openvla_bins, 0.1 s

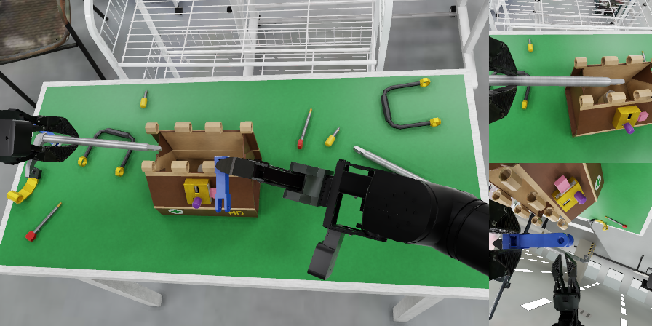R -28 3 740, -90 -22 38, -38 -6 -92, 19. L -305 -40 811, 47 1 88, -9 100 3, 14. Camera 915, -16 -41 -90

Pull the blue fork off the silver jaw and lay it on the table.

127 131 130 131 132 120 0 119 132 134 128 125 124 0
